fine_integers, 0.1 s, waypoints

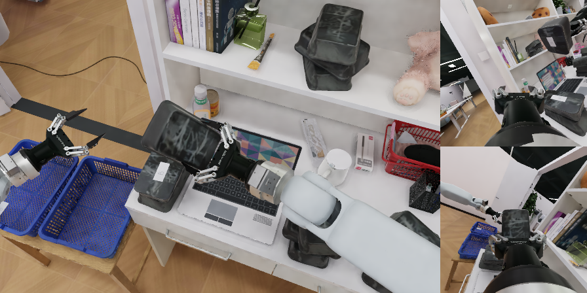R 503 133 369, 37 91 -20, 84 -24 48, 97. L 557 432 271, 86 -52 0, -46 -76 -46, 82. Camera 87 -55 1003, 55 16 -82, 27 -96 0
50256,13295,36919,-14258,-16138,-16660,9707,55678,43192,27125,19142,-10673,21793,8228

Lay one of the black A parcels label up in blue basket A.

50196,15554,36839,-14205,-15976,-16716,5574,56343,42413,26834,18575,-10247,22028,8196
